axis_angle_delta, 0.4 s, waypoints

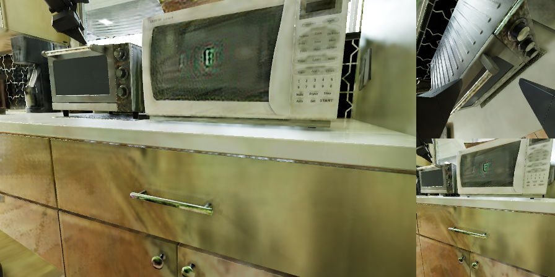R 379 99 272, 74 21 -64, -37 -66 -65, 86. Camera -45 -595 57, 86 49 -16, 49 -87 0

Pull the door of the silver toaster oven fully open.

position: 0.3 6.2 -1.0; rotation: 0.87 0.30 -0.39 28.4
